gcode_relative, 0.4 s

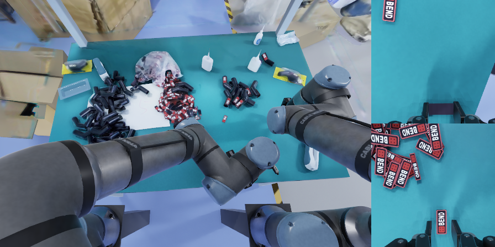R 401 -408 23, 1 0 -100, -100 0 -1, 28. L 193 -185 12, 0 0 -100, -92 -38 0, 33. Camera 82 -2 761, 39 0 -92, -1 -100 0

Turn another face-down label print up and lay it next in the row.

T1 G91 G1 X-0.3 Y-0.1 Z8.1 A0.5 B0.7 C1.0 S27.7
T2 G91 G1 X0.1 Y-0.3 Z6.2 A0.0 B0.0 C0.3 S0.1
